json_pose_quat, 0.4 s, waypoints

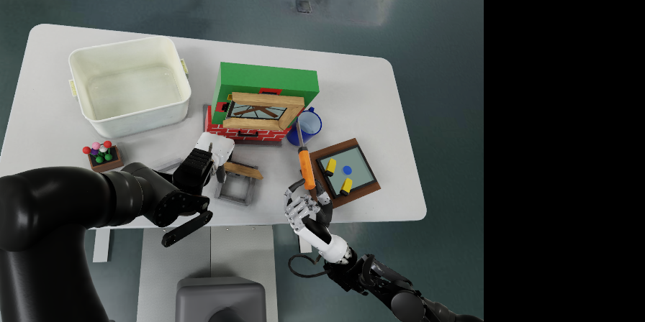R 341 -74 222, 99 3 12, -2 100 -8, 17, tips -63 125 174, -72 165 192, -67 123 143, -86 121 132, -107 126 124. L 415 65 47, -16 -49 -86, 98 -21 -7, 31, tips 31 113 191, 33 179 200, 40 128 150, 61 130 141, 82 136 135. Camera 195 170 748, 31 -19 -93, 0 -98 20
{"right": {"position": [0.341, -0.074, 0.222], "rotation": [0.749, -0.036, 0.661, -0.021], "gripper": 0.017, "thumb": [-0.063, 0.125, 0.174], "index": [-0.072, 0.165, 0.192], "middle": [-0.067, 0.123, 0.143], "ring": [-0.086, 0.121, 0.132], "little": [-0.107, 0.126, 0.124]}, "left": {"position": [0.415, 0.065, 0.047], "rotation": [0.143, 0.743, 0.613, -0.228], "gripper": 0.031, "thumb": [0.031, 0.113, 0.191], "index": [0.033, 0.179, 0.200], "middle": [0.040, 0.128, 0.150], "ring": [0.061, 0.130, 0.141], "little": [0.082, 0.136, 0.135]}}

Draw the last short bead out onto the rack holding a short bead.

{"right": {"rotation": [0.749, -0.037, 0.661, -0.021], "gripper": 0.000, "index": [-0.072, 0.165, 0.191]}, "left": {"position": [0.412, 0.061, 0.084], "rotation": [0.132, 0.776, 0.585, -0.196], "gripper": 0.036}}
